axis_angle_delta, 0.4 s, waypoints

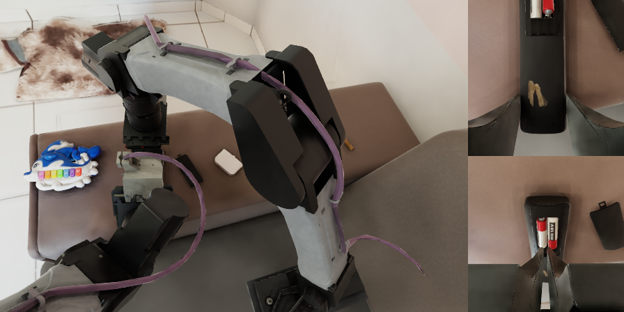R 323 16 47, 2 1 -100, -21 -98 -2, 4. L 223 35 19, 72 -16 -67, -22 -98 0, 46. Camera 55 1 586, 38 -26 -89, -29 -95 16

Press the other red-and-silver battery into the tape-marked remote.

right position: -1.5 -1.9 -4.3; rotation: -0.76 0.65 0.00 7.2; gripper: 0.4
left position: -0.1 -0.1 -0.2; rotation: -0.38 0.49 -0.79 0.6; gripper: 0.0
